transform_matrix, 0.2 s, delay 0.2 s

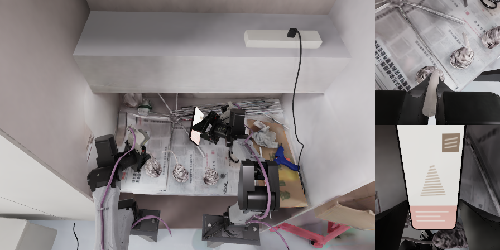R 359 -43 143, 50 75 -43, 3 -52 -86, 76. L 205 144 194, 67 -55 -50, -59 -80 10, 4. Camera -129 -23 977, 52 3 -85, 7 -100 1
right matrix: 0.863 0.034 0.504 0.359 -0.417 -0.516 0.748 -0.043 0.285 -0.856 -0.431 0.143; gripper: 0.076
left matrix: 0.453 -0.594 0.665 0.205 -0.234 -0.799 -0.554 0.144 0.860 0.095 -0.501 0.194; gripper: 0.004

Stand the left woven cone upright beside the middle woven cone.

right matrix: 0.852 -0.335 0.403 0.362 -0.454 -0.085 0.887 -0.005 -0.262 -0.938 -0.225 0.172; gripper: 0.035
left matrix: 0.461 -0.621 0.634 0.197 -0.226 -0.773 -0.593 0.139 0.859 0.130 -0.496 0.174; gripper: 0.000
